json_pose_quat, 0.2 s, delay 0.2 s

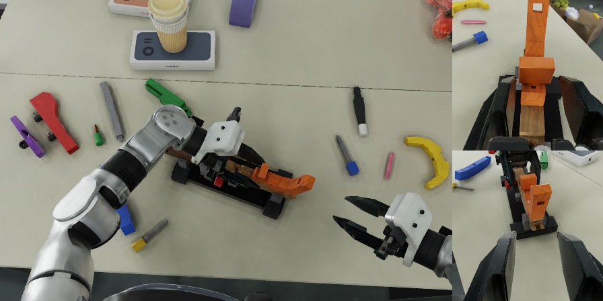R 240 -174 126, 42 84 -33, 89 -45 -1, 31. L 296 -39 85, -22 -91 -35, -97 22 2, 35. Camera 62 -18 683, 41 6 -91, 14 -99 0
{"right": {"position": [0.240, -0.174, 0.126], "rotation": [0.307, -0.697, -0.425, -0.490], "gripper": 0.031}, "left": {"position": [0.296, -0.039, 0.085], "rotation": [0.450, 0.517, -0.640, 0.348], "gripper": 0.035}}

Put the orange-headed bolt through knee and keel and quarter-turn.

{"right": {"position": [0.232, -0.216, 0.107], "rotation": [0.303, -0.699, -0.419, -0.495], "gripper": 0.032}, "left": {"position": [0.303, -0.025, 0.095], "rotation": [0.445, 0.516, -0.635, 0.363]}}
